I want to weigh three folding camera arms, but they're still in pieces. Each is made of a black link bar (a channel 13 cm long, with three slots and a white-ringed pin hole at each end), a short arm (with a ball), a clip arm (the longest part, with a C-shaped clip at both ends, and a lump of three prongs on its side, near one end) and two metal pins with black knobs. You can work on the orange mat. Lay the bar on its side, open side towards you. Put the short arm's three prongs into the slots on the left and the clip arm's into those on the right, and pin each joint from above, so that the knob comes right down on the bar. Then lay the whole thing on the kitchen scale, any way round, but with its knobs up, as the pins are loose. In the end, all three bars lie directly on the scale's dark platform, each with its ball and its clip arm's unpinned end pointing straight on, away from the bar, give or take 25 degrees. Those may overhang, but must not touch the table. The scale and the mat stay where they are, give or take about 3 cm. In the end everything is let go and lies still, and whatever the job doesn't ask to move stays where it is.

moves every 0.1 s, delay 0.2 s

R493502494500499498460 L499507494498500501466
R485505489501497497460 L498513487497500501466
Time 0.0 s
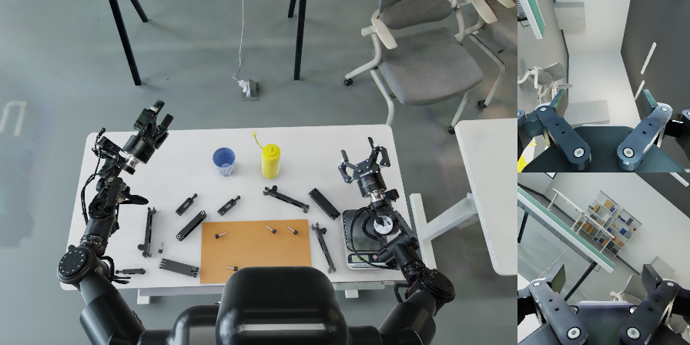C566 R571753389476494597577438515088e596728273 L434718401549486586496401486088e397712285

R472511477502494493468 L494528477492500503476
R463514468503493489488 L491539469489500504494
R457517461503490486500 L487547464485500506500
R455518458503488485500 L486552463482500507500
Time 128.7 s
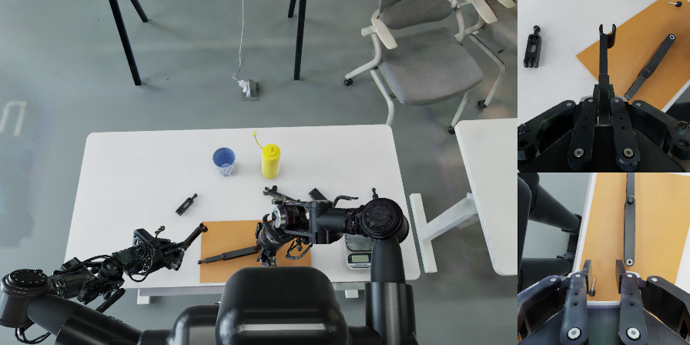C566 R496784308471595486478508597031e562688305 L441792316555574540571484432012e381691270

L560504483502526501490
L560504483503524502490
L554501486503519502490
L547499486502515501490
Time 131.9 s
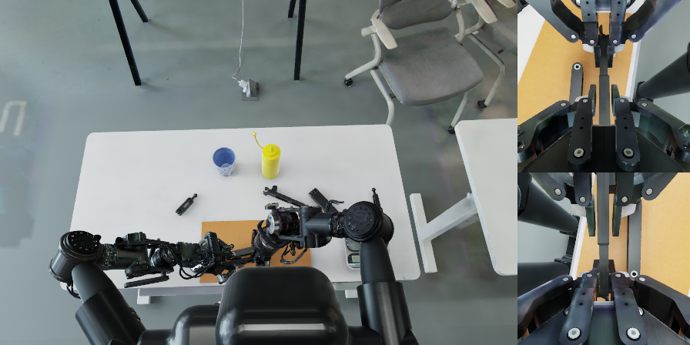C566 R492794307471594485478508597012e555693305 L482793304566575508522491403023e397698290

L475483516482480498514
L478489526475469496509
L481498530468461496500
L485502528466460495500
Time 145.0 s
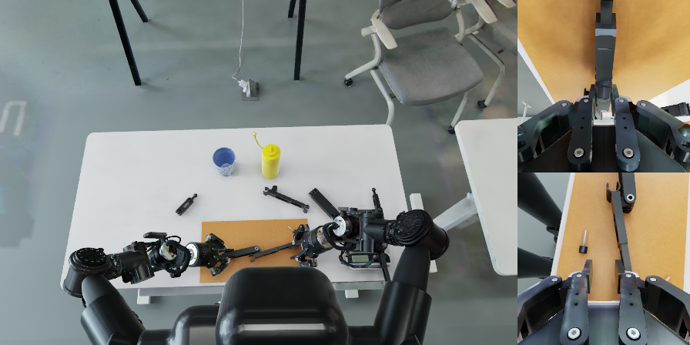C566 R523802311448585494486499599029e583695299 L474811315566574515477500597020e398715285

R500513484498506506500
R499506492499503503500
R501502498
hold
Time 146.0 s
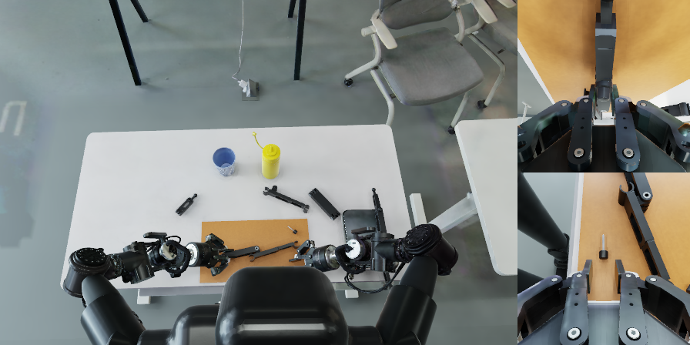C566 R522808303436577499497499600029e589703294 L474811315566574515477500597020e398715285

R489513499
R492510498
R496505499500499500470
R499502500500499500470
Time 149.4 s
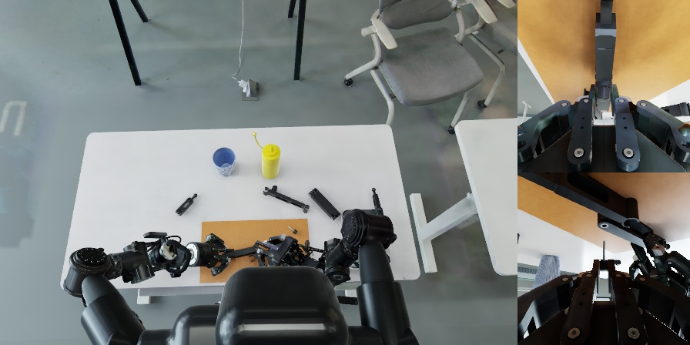C566 R494795319437562546442502418012e556701304 L475811315566574515477500597020e398715285

Re508503499
R502500501
hold
hold
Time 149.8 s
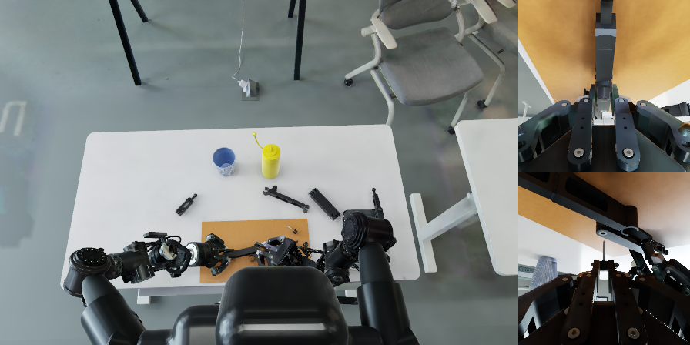C566 R494797319436562546443503418012e558704304 L475811315566574515477500597020e398715285

Re514505498
Re527511495
R502501501e533515492
R502501501e533517489
R502500502e535519486
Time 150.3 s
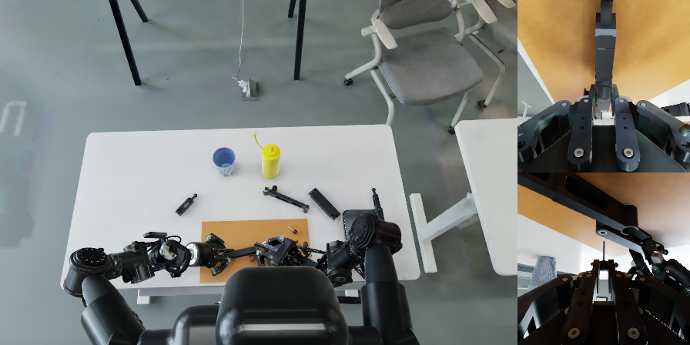C566 R493797318436562546444503417012e563706302 L475811315566574515477500597020e398715285

R503500504e537521482
R504500505e536523479
R505500505
R506500506
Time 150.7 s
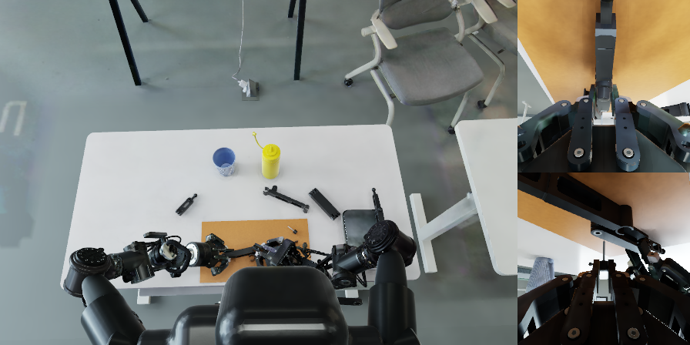C566 R492797317435561545444501417012e573712299 L475811315566574515477500597020e398715285

R504499505
R502499504
R501500502
hold
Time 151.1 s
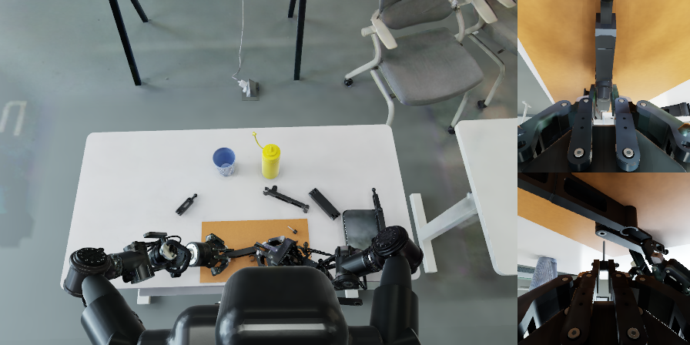C566 R494797318436562546443502418012e577715296 L475811315566574515477500597020e398715285

hold
hold
hold
hold
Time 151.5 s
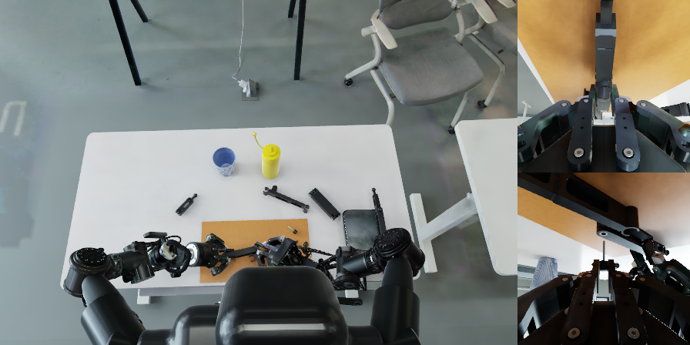C566 R494797319436562546443503418012e578715295 L475811315566574515477500597020e398715285

R503501500
R505502500
R503502500
R501503500
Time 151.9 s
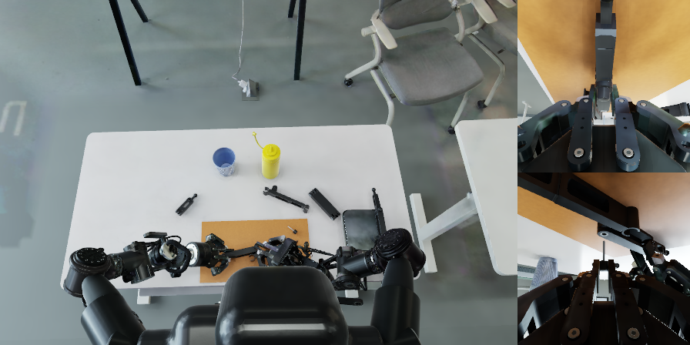C566 R494798319436562546443503418012e579716295 L475811315566574515477500597020e398715285

R500503500
R499503499
Re504505495
Re504504496
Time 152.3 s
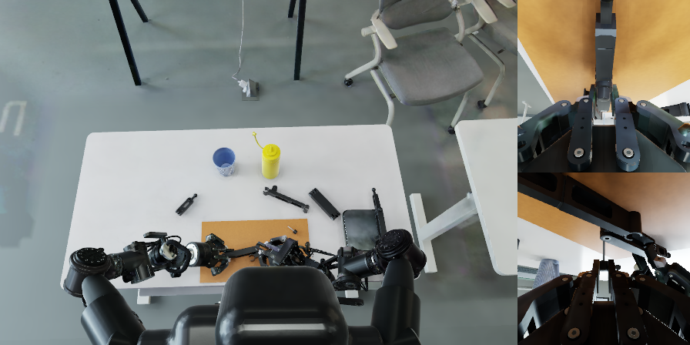C566 R495799319436562546443503418012e579716295 L475811315566574515477500597020e398715285

hold
hold
hold
hold
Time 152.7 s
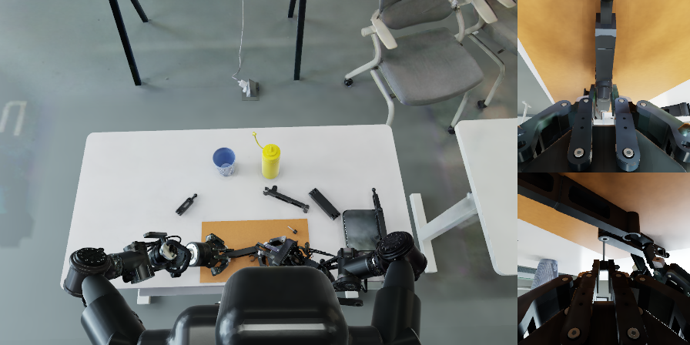C566 R495799319436562546443503418012e580717294 L475811315566574515477500597020e398715285

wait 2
R500501501
R500502501
R500503499
R499503499
R499503499
R500500500
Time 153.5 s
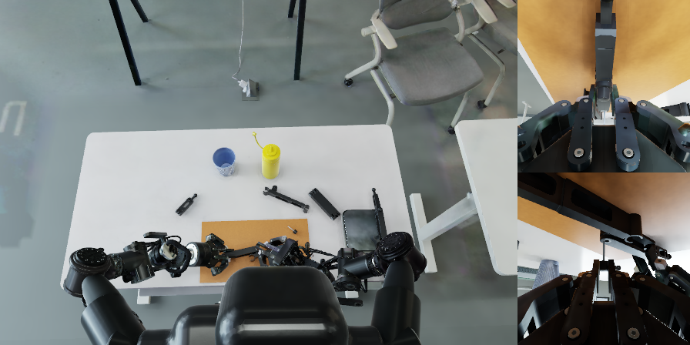C566 R495800319436561547443503418012e580718294 L475811315566574515477500597020e398715285

R500500500
hold
hold
hold
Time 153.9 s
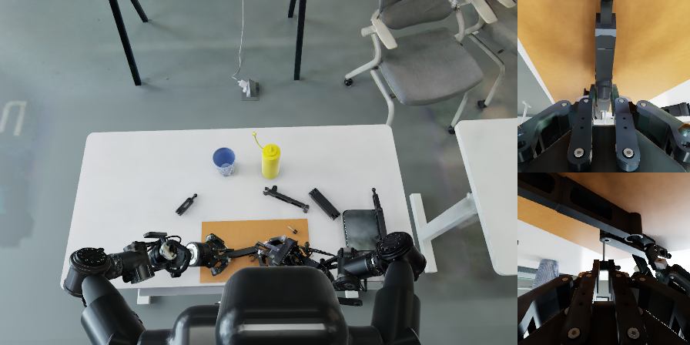C566 R495800319436561546443503418012e579718294 L475811315566574515477500597020e398715285

R500497498
R500493496
R500495497
R500500499
R500502500e504507494
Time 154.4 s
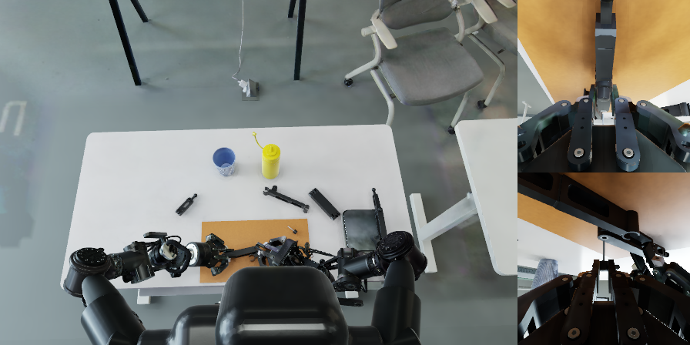C566 R495798318436562546443503418012e580717294 L475811315566574515477500597020e398715285

R500503500e505508493
R502503500
hold
hold
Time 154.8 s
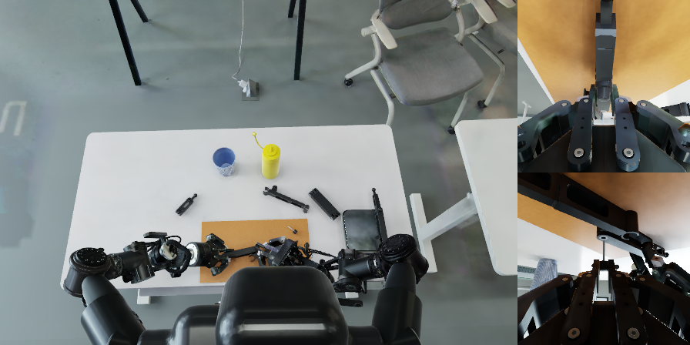C566 R495799318436562546443503418012e581718292 L475811315566574515477500597020e398715285

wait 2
R499500500
hold
R499501500
R499502500
R499503499e503507494
R499503499e504508493
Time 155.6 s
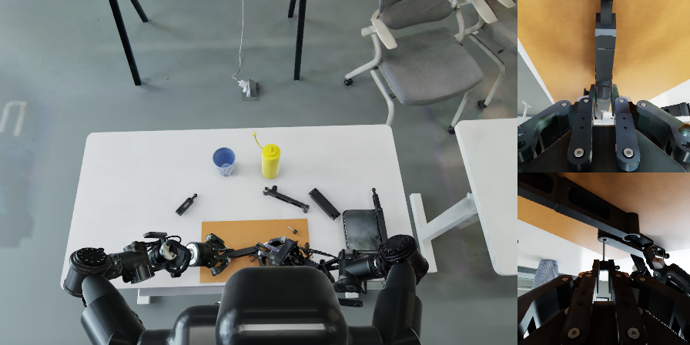C566 R495799318436562546443503418012e581719292 L475811315566574515477500597020e398715285

R501504499
R501503500
R500503500
R500503500
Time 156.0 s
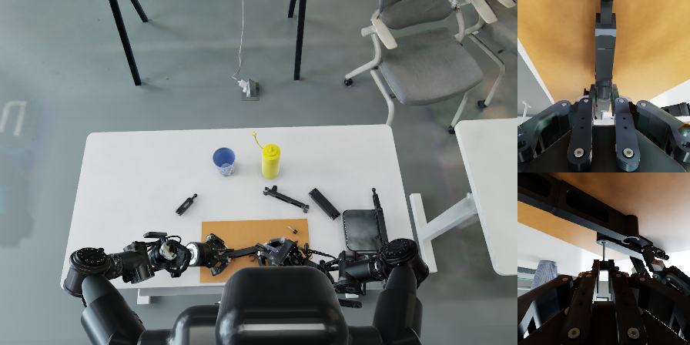C566 R494800318436562546443503418012e582721290 L475811315566574515477500597020e398715285

R500503499
R499503499e503507494
R499504499e503508493
R501505500
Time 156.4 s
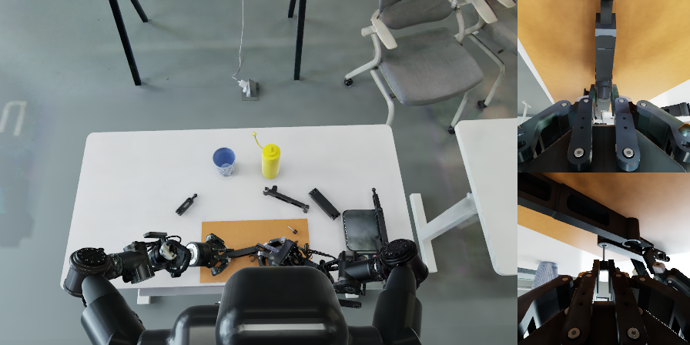C566 R494801318436562546443503418012e582722290 L475811315566574515477500597020e398715285

R501505500
R500504500
R500505499
R499505499
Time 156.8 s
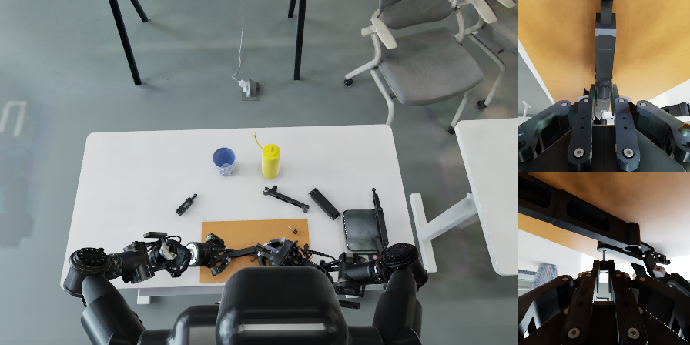C566 R495803319436562546443503418012e582724288 L475811315566574515477500597020e398715285

R499505499
R499505499e501507493
R500505499e502508492
R501506499
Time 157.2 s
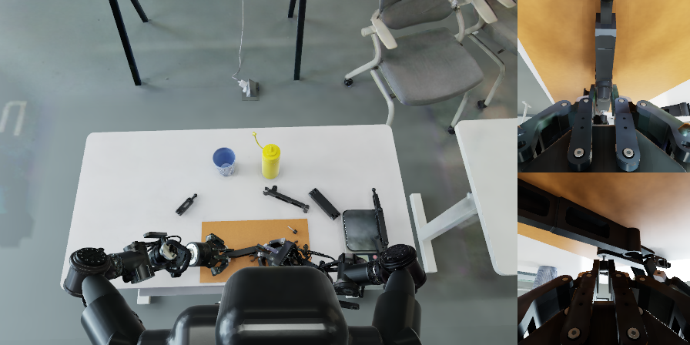C566 R494805318436562546443503418012e582725288 L475811315566574515477500597020e398715285

R501504500
hold
hold
hold
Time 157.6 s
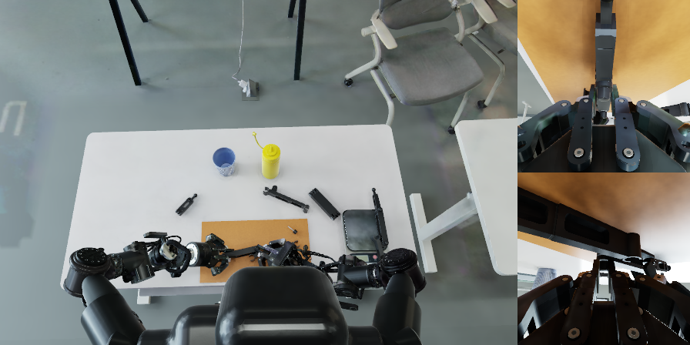C566 R495806318436562546443503418012e582727286 L475811315566574515477500597020e398715285

R499501499500500501514 L499501500500500500514
R499501499500500501510 L499501500500500500514
R503492497500500500507 L494494499500501500510
R505482496 L490487497
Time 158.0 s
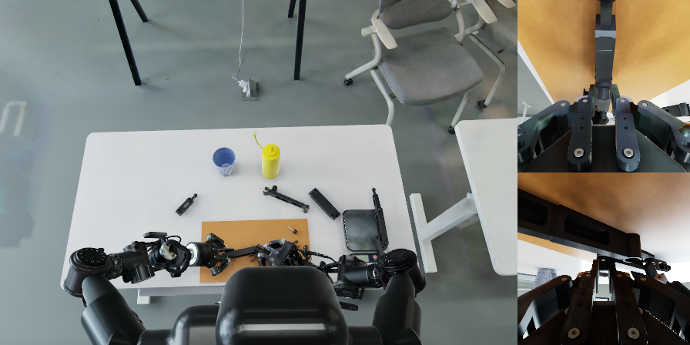C566 R495807318436561546443503418017e583727286 L474811315566574515477500597026e398714284

R498480498501486500500 L484475499507506499511
R490482499501472499500 L481466498513512498511
R486489507501464495516 L482462502522521497508
R482497509501461493516 L486461504530528495500
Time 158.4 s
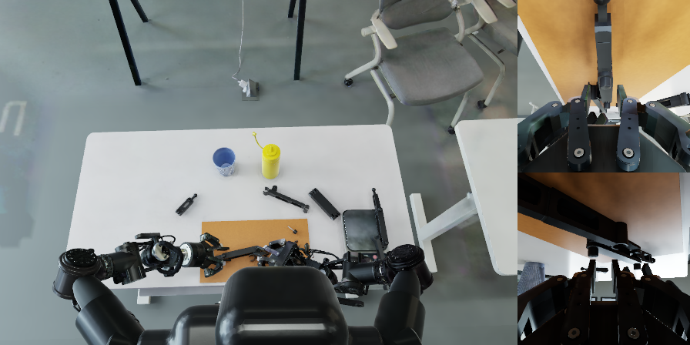C566 R493801315430562535456501410021e584722288 L470804313568572515485494599039e394709283

R482501509501466492510 L490463505532529494500
R483504506500472490500 L492465504532530495500
R486505504500481492500 L493468505527525496500
R488505504500487494500 L494470506523520496500
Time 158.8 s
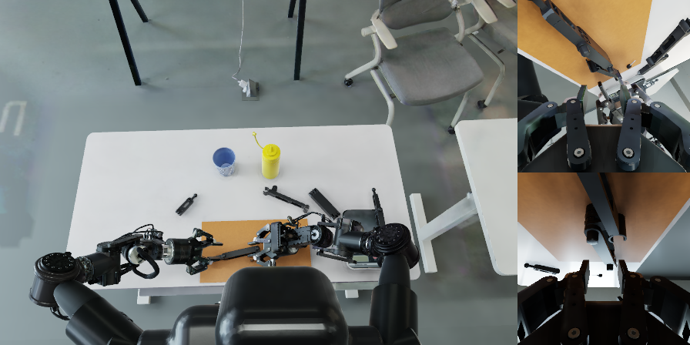C566 R487801316428569497506501400036e574713298 L466789313579561513522453586043e387701279

R494503501500493497500 L495477504516514497500
R496499502 L495483504510508498500
L497491502505504499500
L499496502
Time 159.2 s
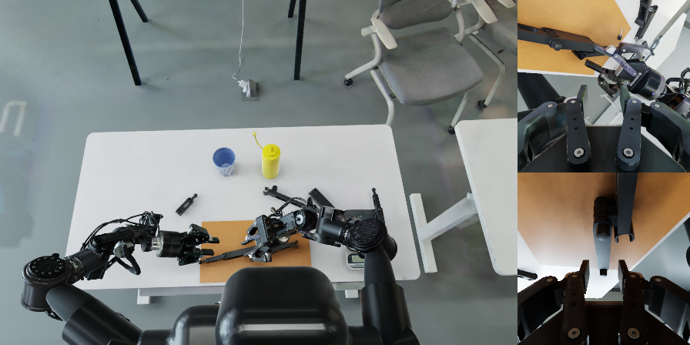C566 R483802316435574485522500402036e563712301 L464778314584554507539430560043e385698276

hold
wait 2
R494508499
R487515498
R485518494
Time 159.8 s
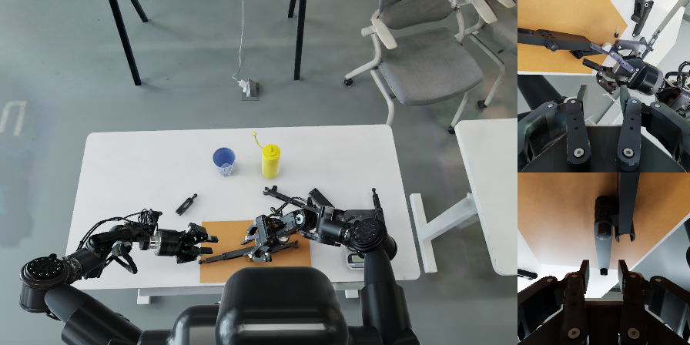C566 R483803317435574485522500402036e562713300 L464777314585553507540428557043e385697276

R486517494
R489513495
R492509496
R496505498500500500472
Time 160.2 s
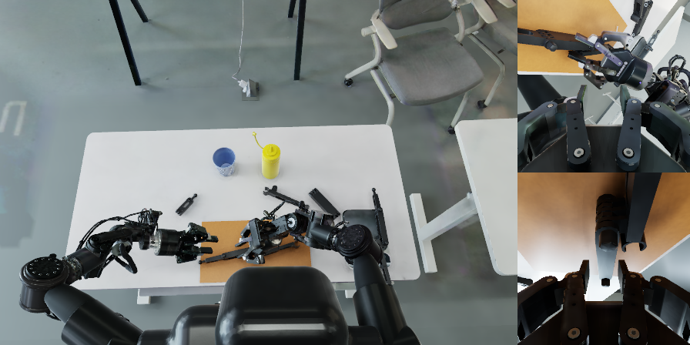C566 R477809316435574485522500402036e555718298 L464777314585553507540428557043e385697276

R499503498500500500472
R500501499499500500482
R500501499499501500489
R500501499500501500489
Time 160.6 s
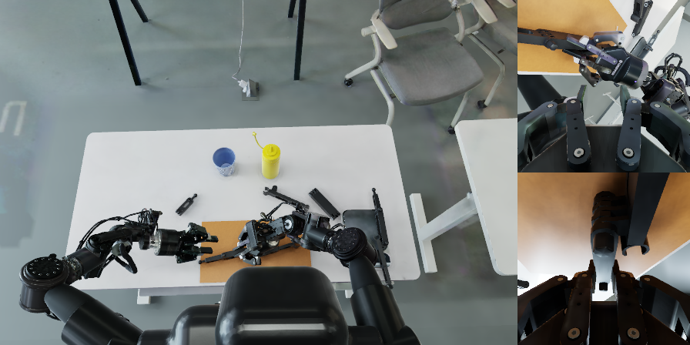C566 R476810315435574485523500403020e553720297 L464777314585553507540428557043e385697276

R501501499500501500489
R501502499
R501502499
R501502499
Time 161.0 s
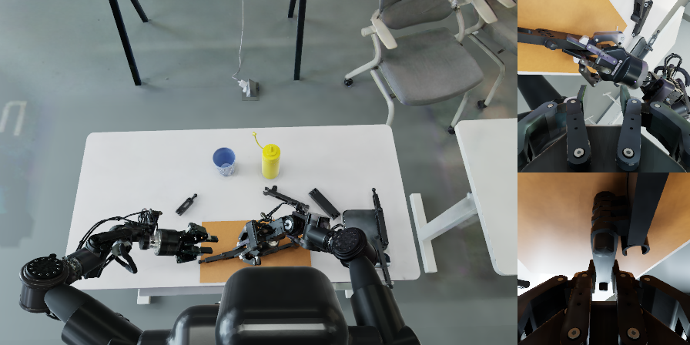C566 R476810315434574486522501402020e553720297 L464777314585553507540428557043e385697276

R501502499
R501502499
R501502499
R501502499
R501502499
R501502499
R501502499
R501492499
R501483499
R512471505500505500490
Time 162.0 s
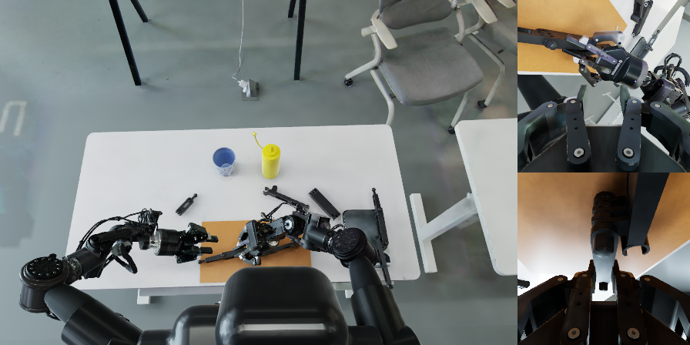C566 R476810315434574485522500402020e555719298 L464777314585553507540428557043e385697276

R523464509501511500490
R537467511501515500490
R543473511501517501490
R547479512500519500490
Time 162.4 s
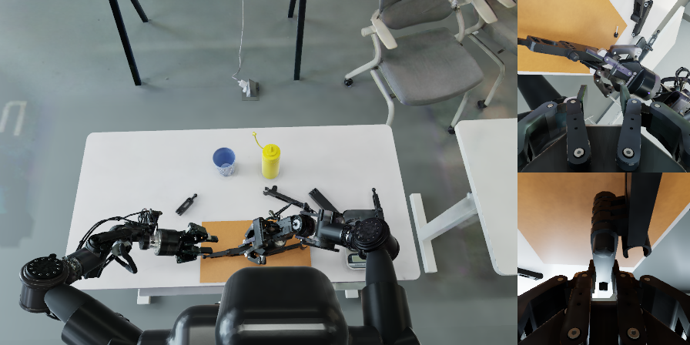C566 R483800316434575492511500401020e566711300 L464777314585553507540428557043e385697276

R547481511500521500490
R547484512501522500490
R547487510500522500490
R547488509500523500490
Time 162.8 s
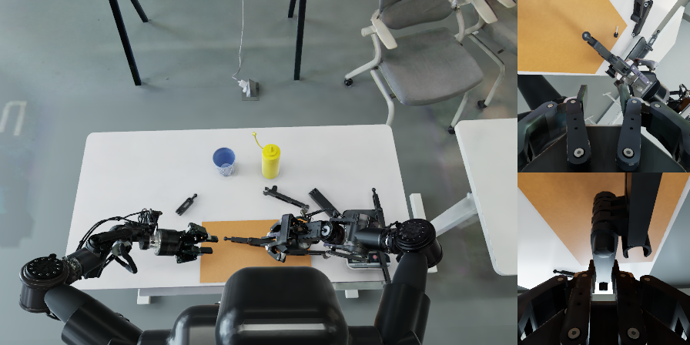C566 R501792321434574511483500401020e586702296 L464777314585553507540428557043e385697276

R547489510500524500490
R547490509500524501490
R547491509501524501490
R548492509500524500490
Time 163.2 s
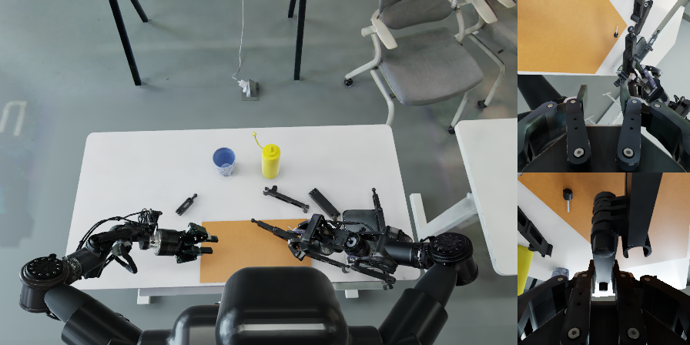C566 R518788324441575530456500410020e599698288 L464777314585553507540428557043e385697276

R547493509500524500490
R547493510501524500490
R547494508500524500490
R548495508500523500490
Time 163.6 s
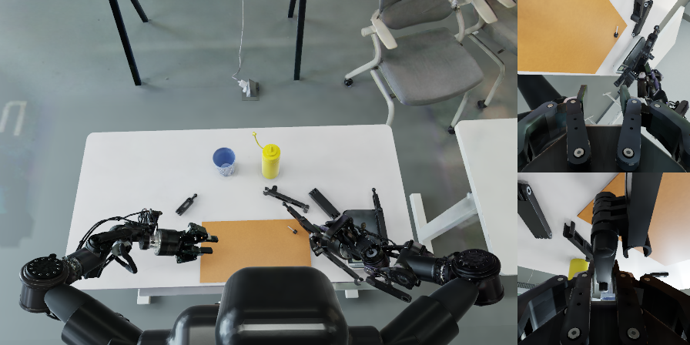C566 R538785329454574549428501431020e608695278 L464777314585553507540428557043e385697276

R548496509501522500490
R549498509500522500490
R549500509500521500490
R550504510501519500490
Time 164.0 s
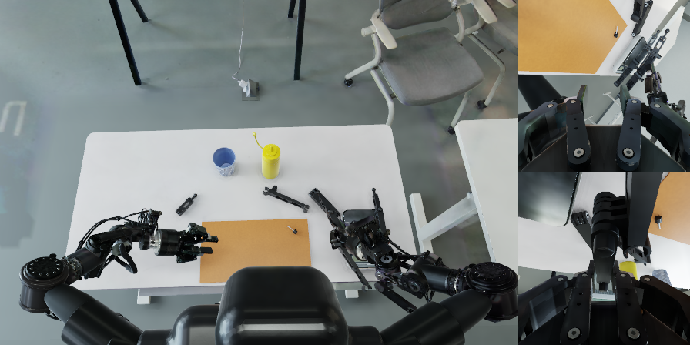C566 R560784333475574562407500463020e613693271 L464777314585553507540428557043e385697276

R550507509501518500490
R542518507500515499490
R533527506500513499490
R515529502500507500490
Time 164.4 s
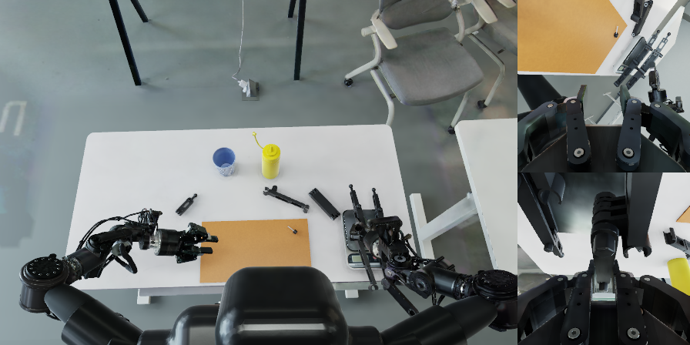C566 R580787336493574567401500489020e614693267 L464777314585553507540428557043e385697276

R503525500
R498519500
R499514500e495507508
R499508500e496503506
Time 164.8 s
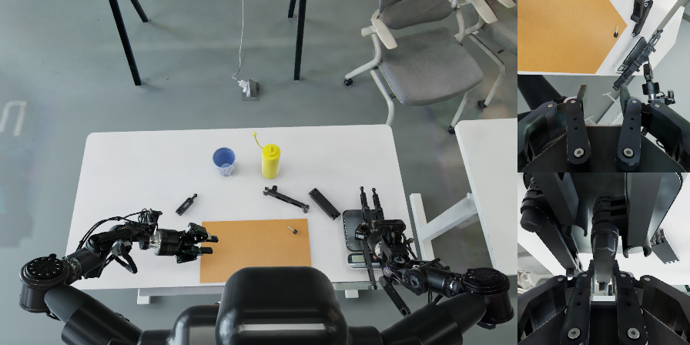C566 R586797338499574568400501497020e613699270 L464777314585553507540428557043e385697276

R499504502
R499502502
R500503501
R500502500
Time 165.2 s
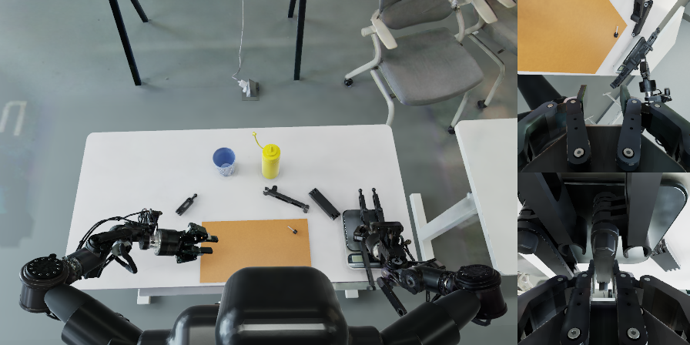C566 R586801338499574567400501497020e611702272 L464777314585553507540428557043e385697276

hold
hold
hold
R500500500500500500514
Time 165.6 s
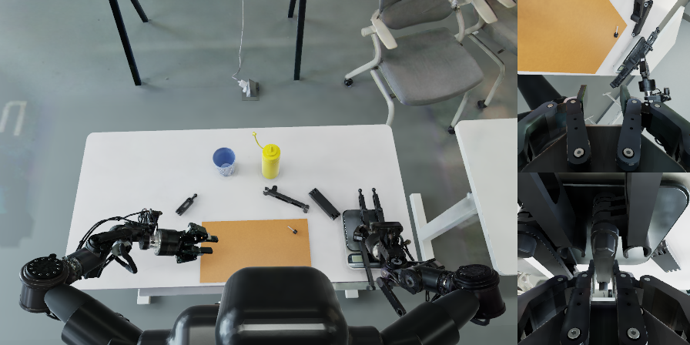C566 R586801338499574568400501497020e611702272 L464777314585553507540428557043e385697276

R500500500500500500510
R500500500500500500507
hold
hold
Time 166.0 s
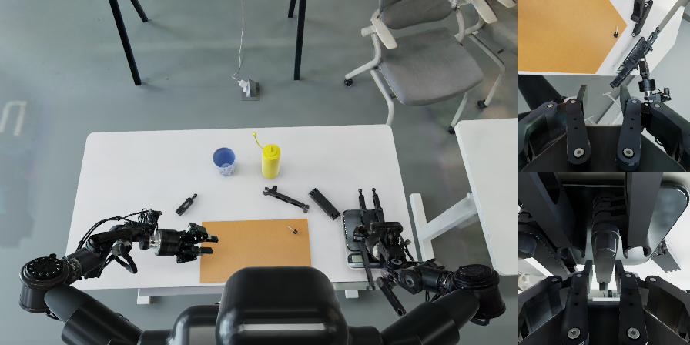C566 R586801338499574568400501497029e611702272 L464777314585553507540428557043e385698276

hold
R500493494 L503509501
R500487488 L507518501
R493474488499494500524 L511520500
R485464491499489500524 L513518499
R473476513498480500515 L508510500
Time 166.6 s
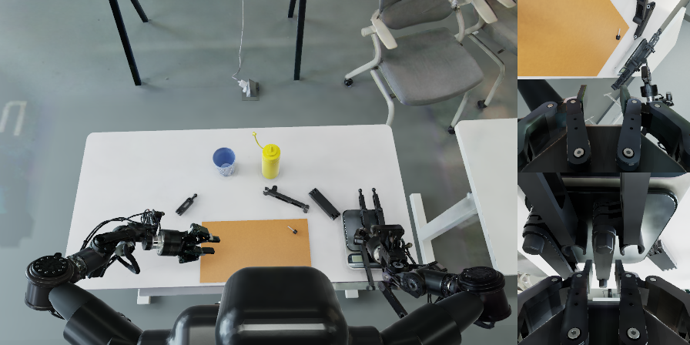C566 R585798334497574567400501495033e612700270 L465781315584553507540428557043e386700277

R464494531495472499500 L503504499
R465509540494471497500
R466519540493473496500
R471525533493479495500
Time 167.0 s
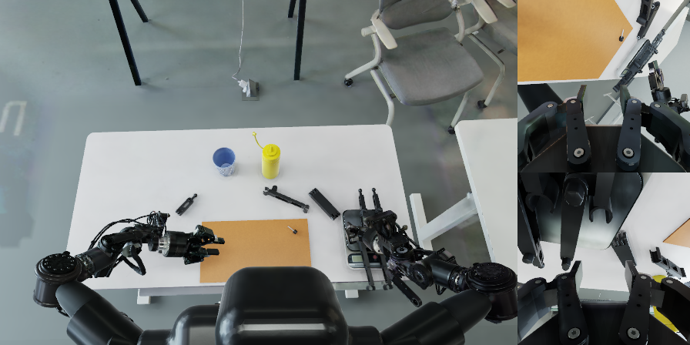C566 R573793339478579557407499464053e611694273 L468784315585553507540428557043e388703279

R475525528494484496500
R483520518496490497500
R489514514498494497500
R494508506499497499500
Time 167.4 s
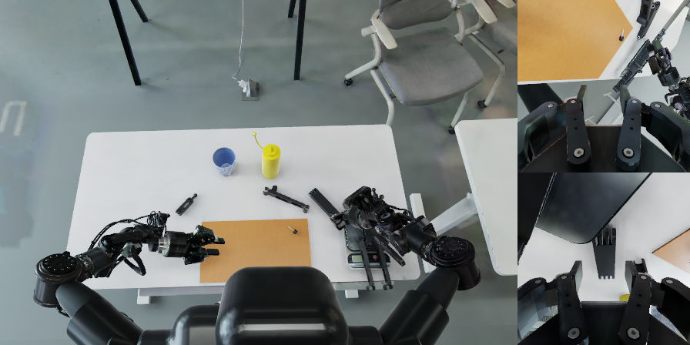C566 R562803351468585541420499440053e600701286 L468784315585553507540428557043e388703279

R497502503
hold
hold
hold
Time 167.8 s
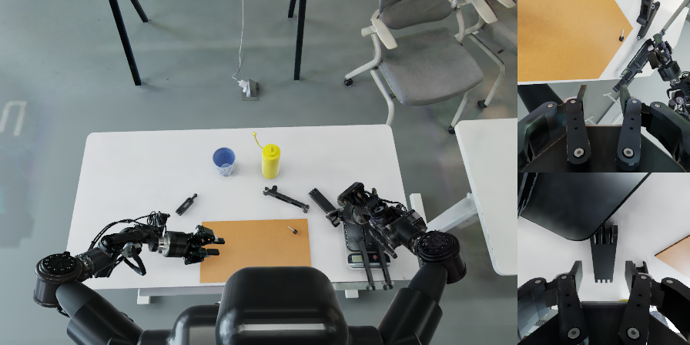C566 R560806353468586539423499437053e595704290 L468784315585553507540428557043e388703279

R497509504
R494518508
R492521507
R492519507
R494515505
R495511504
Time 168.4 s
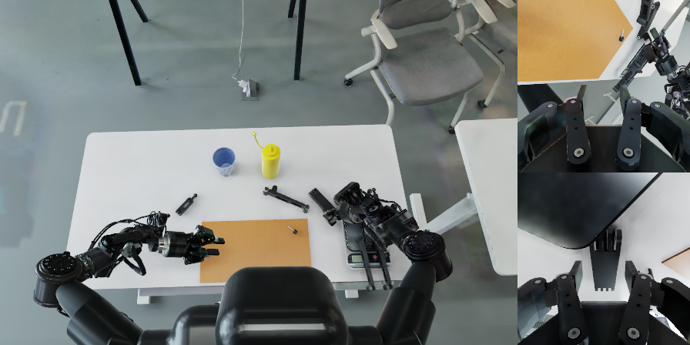C566 R558812356468586539423500436053e591710291 L468784315585553507540428557043e388703279

R497505502500500500467
R498501501500500500467
R500500501500500500479
R500499501500500500488
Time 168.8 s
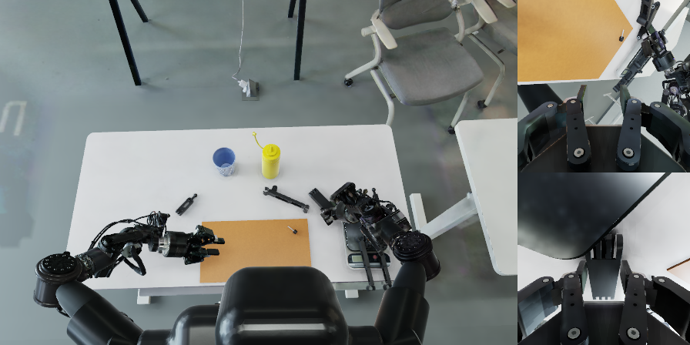C566 R557816357468587538423500436038e586714292 L468784315585553507540428557043e388703279

R500499500500500500488
R500500500500500500488
hold
hold
